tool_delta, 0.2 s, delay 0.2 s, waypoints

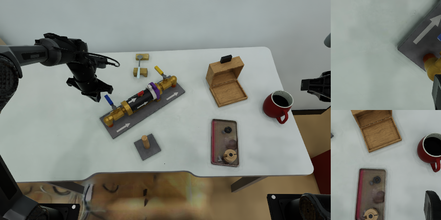R 305 362 248, -1 83 55, 100 4 -5, 12. L -253 583 375, -1 100 0, 97 1 -23, 0. Camera 728, -3 87 48, 100 3 0

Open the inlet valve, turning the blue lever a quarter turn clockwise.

R500500500500500501499 L503502534498500498500
